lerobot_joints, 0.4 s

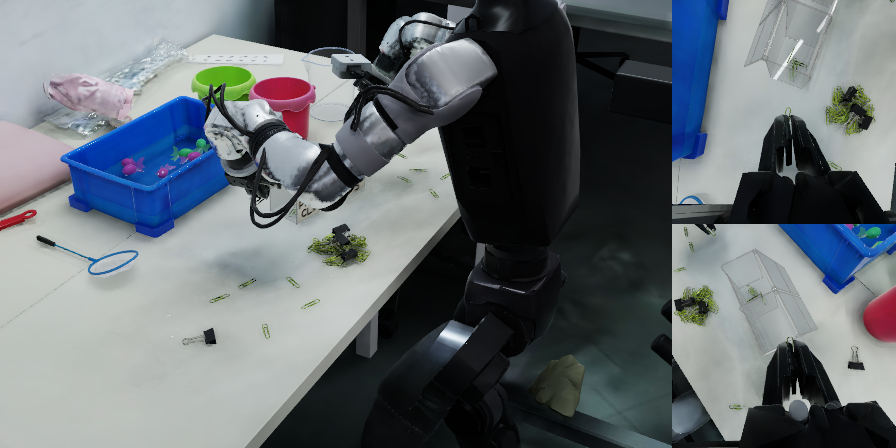R joints -30 -44 8 -10 2 59 64, 295 -155 94, 32 51 -79, 79 -60 -7, 5. L joints -51 34 -31 13 9 34 -74, 314 74 77, 6 -51 -86, -99 -12 0, 7. Camera -390 1056 759, 43 -74 -52, -86 -51 0
{"right_j1.pos": -29.7, "right_j2.pos": -44.3, "right_j3.pos": 7.7, "right_j4.pos": -10.4, "right_j5.pos": 1.6, "right_j6.pos": 58.6, "right_j7.pos": 64.3, "right_grip.pos": 7, "left_j1.pos": -51.1, "left_j2.pos": 34.3, "left_j3.pos": -30.6, "left_j4.pos": 13.0, "left_j5.pos": 9.5, "left_j6.pos": 34.3, "left_j7.pos": -74.1, "left_grip.pos": 8}

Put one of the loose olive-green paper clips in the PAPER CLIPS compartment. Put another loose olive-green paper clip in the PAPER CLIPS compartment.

{"right_j1.pos": -37.3, "right_j2.pos": -30.5, "right_j3.pos": 18.1, "right_j4.pos": 3.7, "right_j5.pos": 0.8, "right_j6.pos": 34.3, "right_j7.pos": 63.5, "right_grip.pos": 0, "left_j1.pos": -53.0, "left_j2.pos": 21.6, "left_j3.pos": -31.3, "left_j4.pos": 8.2, "left_j5.pos": 9.7, "left_j6.pos": 47.2, "left_j7.pos": -66.9, "left_grip.pos": 0}
